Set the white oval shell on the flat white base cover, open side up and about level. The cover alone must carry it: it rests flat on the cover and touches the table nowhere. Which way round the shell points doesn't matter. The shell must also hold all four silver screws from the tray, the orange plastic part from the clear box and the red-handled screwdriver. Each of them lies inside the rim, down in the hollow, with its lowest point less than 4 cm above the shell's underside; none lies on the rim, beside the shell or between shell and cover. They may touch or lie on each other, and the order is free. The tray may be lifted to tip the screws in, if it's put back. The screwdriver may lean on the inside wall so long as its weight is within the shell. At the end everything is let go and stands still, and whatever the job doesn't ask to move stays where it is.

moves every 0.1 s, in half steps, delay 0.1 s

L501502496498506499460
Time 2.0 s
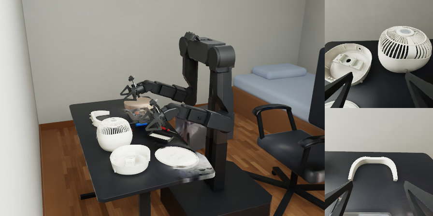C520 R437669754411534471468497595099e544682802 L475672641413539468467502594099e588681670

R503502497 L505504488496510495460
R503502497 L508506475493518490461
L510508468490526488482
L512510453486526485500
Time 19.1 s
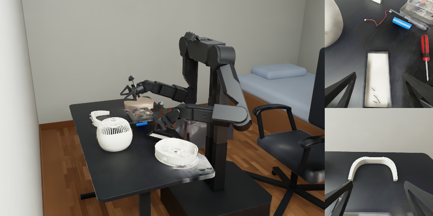C520 R437669754411534471468497595099e544682802 L496689675441571538553499585087e591648617

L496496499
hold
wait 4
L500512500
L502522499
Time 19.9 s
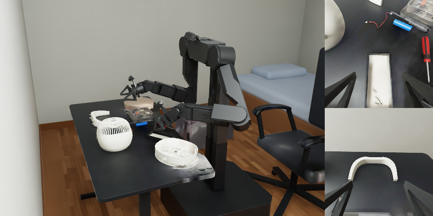C520 R437669754411534471468497595099e544682802 L495688675440570538553500585087e591648617

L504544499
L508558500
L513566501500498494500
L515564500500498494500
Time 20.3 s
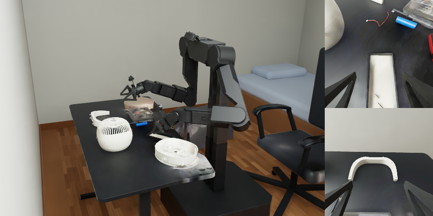C520 R437669754411534471468497595099e544682802 L493693674438569537553502585087e590650618

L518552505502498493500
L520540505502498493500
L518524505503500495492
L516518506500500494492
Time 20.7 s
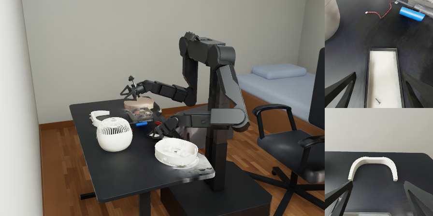C520 R437669754411534471468497595099e544682802 L493699674438569537553502585087e590651619

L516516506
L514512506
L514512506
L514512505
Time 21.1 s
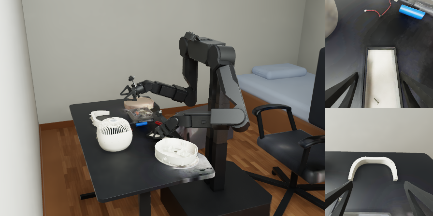C520 R437669754411534471468497595099e544682802 L493700674439570537553502585078e590651619

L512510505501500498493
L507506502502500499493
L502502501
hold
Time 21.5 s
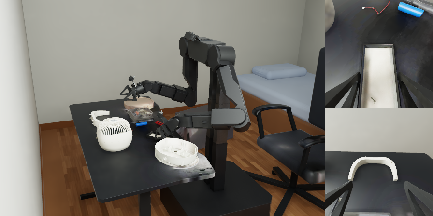C520 R437669754411534471468497595099e544682802 L495701675439570538553500585071e591652620

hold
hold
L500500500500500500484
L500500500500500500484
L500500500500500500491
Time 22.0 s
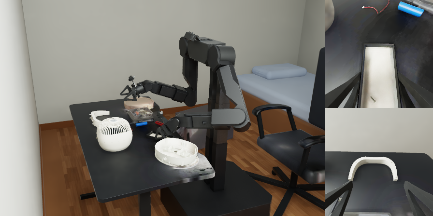C520 R437669754411534471468497595099e544682802 L495702675439570538553500585065e591652620

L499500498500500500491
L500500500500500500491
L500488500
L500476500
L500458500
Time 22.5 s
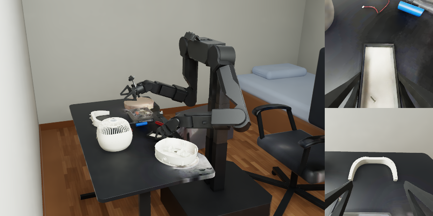C520 R437669754411534471468497595099e544682802 L495702675440571537553500585065e591652620

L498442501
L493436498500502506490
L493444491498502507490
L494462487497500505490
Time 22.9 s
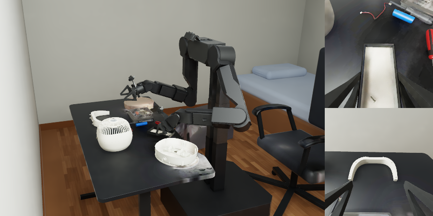C520 R437669754411534471468497595099e544682802 L496696677442571539553497585065e591651619

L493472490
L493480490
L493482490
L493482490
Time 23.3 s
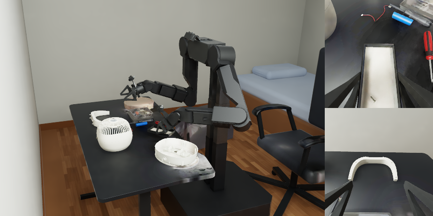C520 R437669754411534471468497595099e544682802 L497694677441571539553497585065e591650619

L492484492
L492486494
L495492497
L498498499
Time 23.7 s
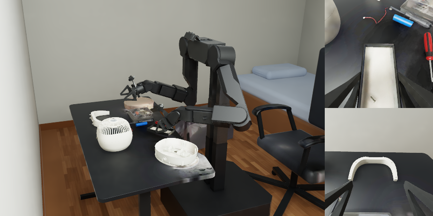C520 R437669754411534471468497595099e544682802 L496692676440570538553499585065e591649618

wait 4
L506496490494504502490
L511494480488508503490
L520486461481514507490
L526482453477518508490
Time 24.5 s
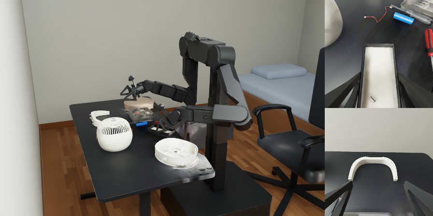C520 R437669754411534471468497595099e544682802 L497691674440571537555502583065e592647616

L532478441472520510490
L531474440472522512490
L533474439472522510490
L533478439469522509490
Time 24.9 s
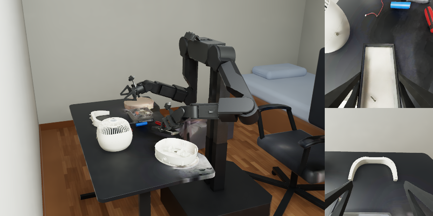C520 R437669754411534471468497595099e544682802 L503686662440573533567524570065e597632608

L536480442472522510490
L538480444472522510490
L544484442472520506490
L550492449474522503490
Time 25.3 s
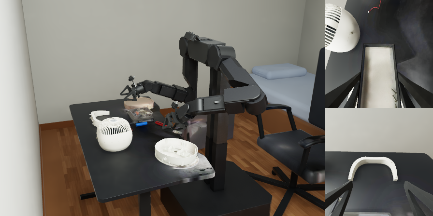C520 R437669754411534471468497595099e544682802 L507680648436573526573546550065e601615603

L550492447472522504490
L547490445472520504490
L550490447472522504490
L550492447474522503490
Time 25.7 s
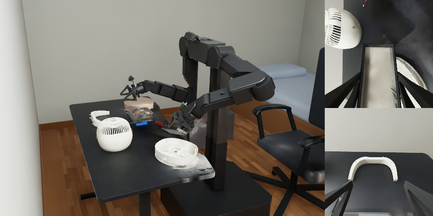C520 R437669754411534471468497595099e544682802 L514675636435573521575560526065e604597601

L552494446473520501490
L553498444471520502490
L559504442473520499490
L560506438473518499490
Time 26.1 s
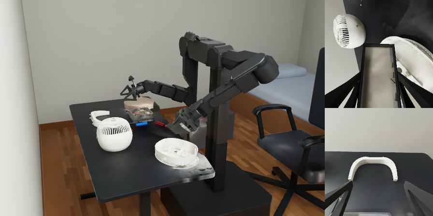C520 R437669754411534471468497595099e544682802 L519669626430569518571571500065e603579601

L554508433471516500490
L557512436471516500490
L551524451472512506490
L551538461473504507490
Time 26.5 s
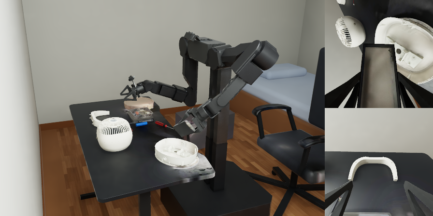C520 R437669754411534471468497595099e544682802 L526665616426566513562574474065e599568603

L546556485477500513490
L542566503480498518490
L538570517484498519490
L542564515485496514490
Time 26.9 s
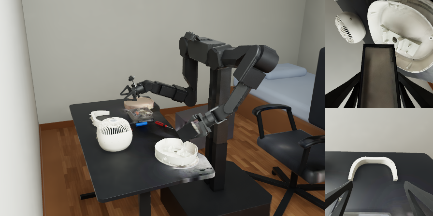C520 R437669754411534471468497595099e544682802 L530670613416554502547577457065e599574601

L536544511486496516490
L535536513485498514490
L535532513485498513490
L535528513487498514490
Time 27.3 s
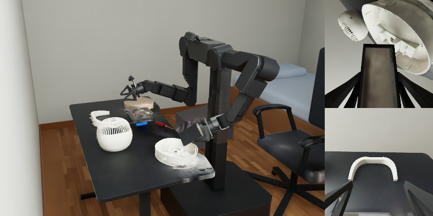C520 R437669754411534471468497595099e544682802 L533673615407538495534577446065e600584600

L535528513487498514490
L535532513487498512490
L533532514487498512490
L533532514487496512490
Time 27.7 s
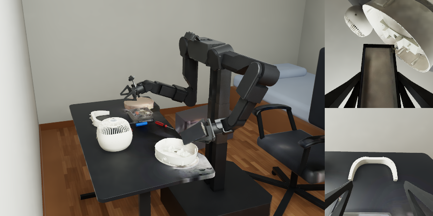C520 R437669754411534471468497595099e544682802 L535673617403523492523575437065e601590600

L531534514487498512490
L531534516487498512490
L530534510487498512490
L531532514489498511490
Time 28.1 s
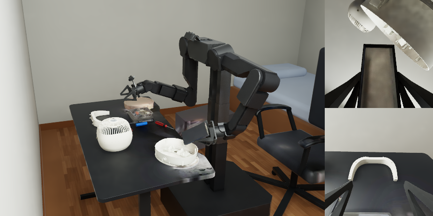C520 R437669754411534471468497595099e544682802 L538674619401504489511568427065e603599600

L525528508494498502490
L521524507502500493490
L512510499510500485490
L507504494518500474490
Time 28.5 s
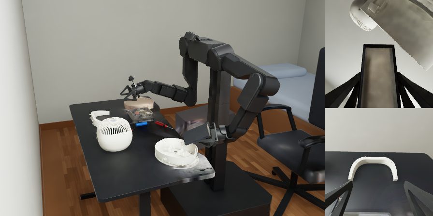C520 R437669754411534471468497595099e544682802 L539676620401501488509566426065e603602601

L502488491521502469490
L496480495523502469490
L493478498523502471490
L491476496525502470490
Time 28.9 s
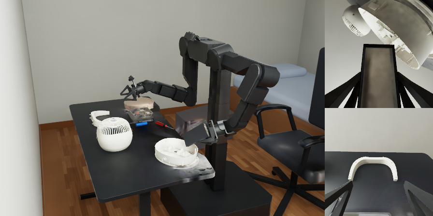C520 R437669754411534471468497595099e544682802 L538674616404524489525574437065e601590600

L486470494523502471490
L481464491522502473490
L479464493521504478490
L481468493519504478490
